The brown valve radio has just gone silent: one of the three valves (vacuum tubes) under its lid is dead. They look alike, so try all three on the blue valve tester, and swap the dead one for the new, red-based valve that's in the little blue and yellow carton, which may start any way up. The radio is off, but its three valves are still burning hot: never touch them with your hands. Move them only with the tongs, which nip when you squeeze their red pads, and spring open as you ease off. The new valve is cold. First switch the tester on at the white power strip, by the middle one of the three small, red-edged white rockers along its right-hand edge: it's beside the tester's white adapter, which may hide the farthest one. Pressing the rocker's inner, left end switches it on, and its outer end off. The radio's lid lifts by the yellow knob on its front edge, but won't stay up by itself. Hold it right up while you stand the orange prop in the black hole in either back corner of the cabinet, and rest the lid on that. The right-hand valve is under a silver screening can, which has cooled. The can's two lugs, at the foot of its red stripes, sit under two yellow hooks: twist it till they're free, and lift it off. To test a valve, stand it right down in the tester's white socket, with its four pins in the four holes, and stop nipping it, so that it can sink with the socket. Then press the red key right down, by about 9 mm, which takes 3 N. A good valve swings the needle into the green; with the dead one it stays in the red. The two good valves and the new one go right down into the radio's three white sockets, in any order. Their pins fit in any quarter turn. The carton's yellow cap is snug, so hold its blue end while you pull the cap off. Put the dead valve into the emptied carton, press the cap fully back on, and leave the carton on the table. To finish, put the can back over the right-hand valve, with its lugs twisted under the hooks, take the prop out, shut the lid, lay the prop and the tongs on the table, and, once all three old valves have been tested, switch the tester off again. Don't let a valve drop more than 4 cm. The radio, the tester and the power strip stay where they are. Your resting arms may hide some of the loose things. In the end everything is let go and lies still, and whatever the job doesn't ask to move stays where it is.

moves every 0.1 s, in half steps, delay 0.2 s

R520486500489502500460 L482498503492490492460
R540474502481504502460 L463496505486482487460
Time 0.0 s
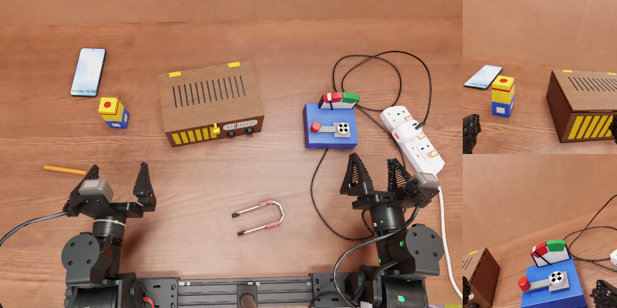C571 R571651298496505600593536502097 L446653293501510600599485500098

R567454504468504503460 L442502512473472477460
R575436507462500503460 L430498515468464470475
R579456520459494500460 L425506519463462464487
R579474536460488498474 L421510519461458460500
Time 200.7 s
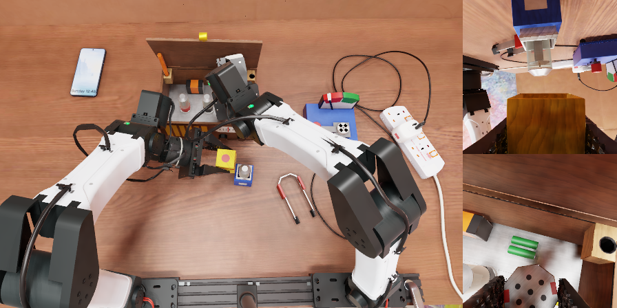C571 R500677348488574566598497521040 L500666299589546494511491599042

R510506502498506505490
R513506499498496505490
R512506493497486503490
R510506489497474503504
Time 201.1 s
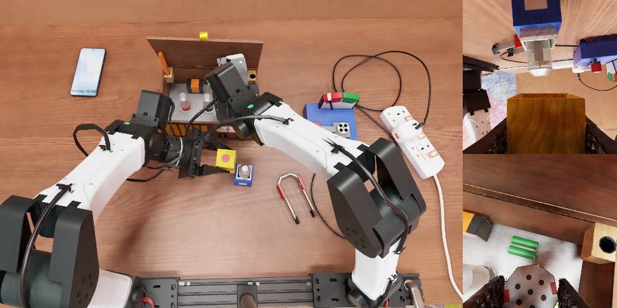C571 R500677348488574567598498520040 L500666299589546494511491599042

R511506484494462502490
R508506483493452499493
R506504484494444496493
R504504485497442493493
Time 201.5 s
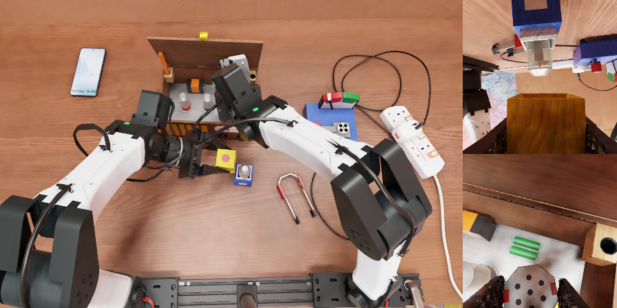C571 R501677348481573566597502525040 L500666299589546494511491599042

R503504486502442488490
R503504488503452486504
R503502488504460485500
R502502484505466482500
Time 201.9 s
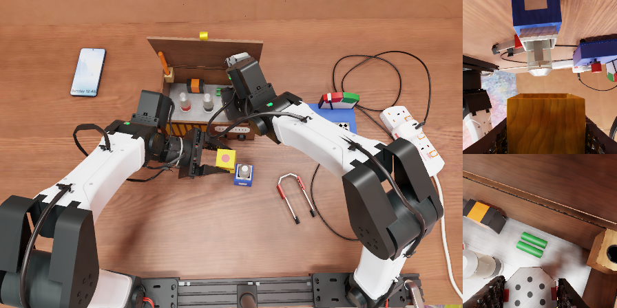C571 R501677348469574560592508538039 L500666299589546494511491599042

R502502484507470482500
R502502484507470482500
R502504484505472482500
R502502484506474484500
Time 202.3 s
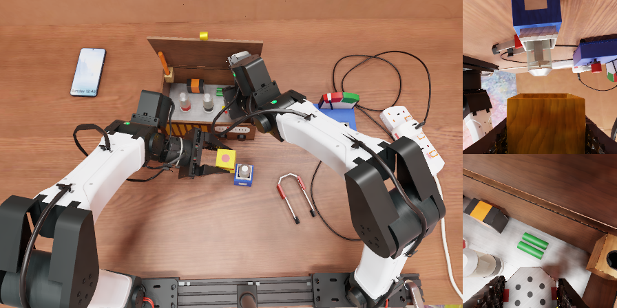C571 R501677348467574559591508541039 L500666299589546494511491599042

R503502486506478484500
R504502489505480487500
R502500495506484489500
R501498497505488491500
